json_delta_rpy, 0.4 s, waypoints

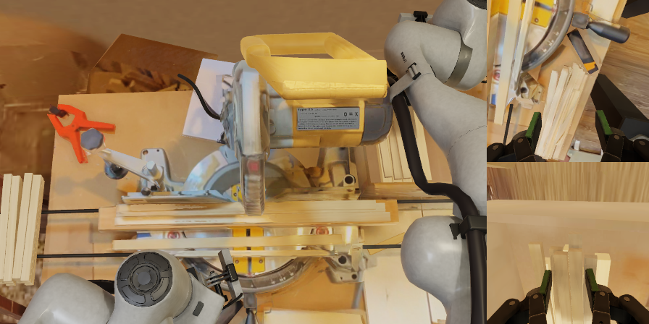R 724 -413 68, -6 17 -98, 0 -98 -17, 45. L 287 72 199, 1 -3 -100, -96 -28 0, 70. Camera 182 -33 1290, 31 -2 -95, -6 -100 0

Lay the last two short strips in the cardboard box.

{"right": {"position": {"x": -51.3, "y": -15.8, "z": 97.2}, "rotation": {"roll": 0.0, "pitch": -5.1, "yaw": -1.7}, "grip": 0.53}, "left": {"position": {"x": -0.1, "y": 0.0, "z": -0.2}}}
